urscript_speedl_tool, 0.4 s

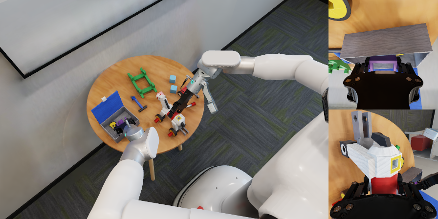R 46 852 471, -54 70 -47, -53 -71 -46, 40. L -183 879 437, -39 71 59, -83 0 -56, 50. Camera 932, 0 86 50, 100 0 0

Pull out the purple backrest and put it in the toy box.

speedl(in_tool([0.000, 0.000, 0.000, 0.00, 0.00, 0.00]), a=5) # right
rq_move(69) # right
speedl(in_tool([-0.002, -0.001, 0.001, -0.01, -0.02, 0.01]), a=5) # left
rq_move(36) # left
